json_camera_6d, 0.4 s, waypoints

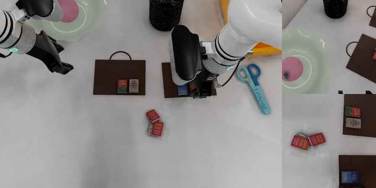R 118 -20 822, -17 30 94, -9 -95 29, 31. L -168 -77 787, 30 15 94, 47 84 -28, 39. Camera 785, 0 -37 -93
{"right": {"position": [0.118, -0.020, 0.822], "rotation": [-0.982, 0.036, -0.185, -0.089, -0.953, 0.289], "gripper": 0.031}, "left": {"position": [-0.168, -0.077, 0.787], "rotation": [0.829, -0.529, -0.184, 0.470, 0.836, -0.285], "gripper": 0.039}}

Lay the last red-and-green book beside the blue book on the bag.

{"right": {"position": [0.117, -0.019, 0.831], "rotation": [-0.984, 0.002, -0.181, -0.054, -0.958, 0.282], "gripper": 0.025}, "left": {"position": [-0.168, -0.077, 0.787], "rotation": [0.829, -0.528, -0.185, 0.469, 0.836, -0.285], "gripper": 0.038}}
